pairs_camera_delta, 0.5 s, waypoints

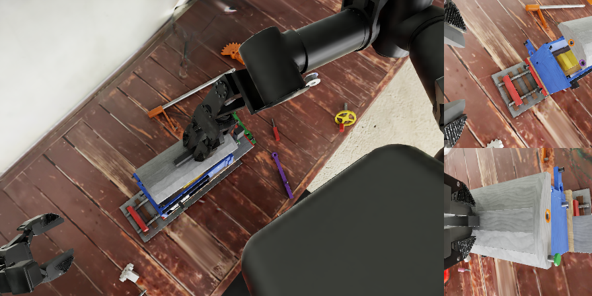R -73 6 744, -41 52 75, 59 78 -21, 14. L -381 215 714, 34 -17 93, 26 96 8, 69. Camera 953, 0 -27 -96

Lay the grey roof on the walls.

R: position x=-14 y=+19 z=+3 rotation rx=+0.0 ry=-0.8 rz=-2.7 grip=-14 | L: grip=+1
